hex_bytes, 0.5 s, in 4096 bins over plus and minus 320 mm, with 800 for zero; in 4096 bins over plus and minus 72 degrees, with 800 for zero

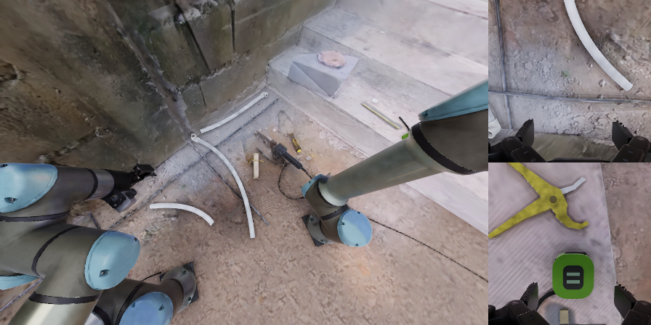R 812 478 365, -1 100 0, -82 -1 -57, 84. L -377 506 134, -4 96 27, -71 16 -69, 87. Camera 753, 0 92 39, 100 0 0

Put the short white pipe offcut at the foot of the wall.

8008008008008008000819FA859AD773A8B35D9007
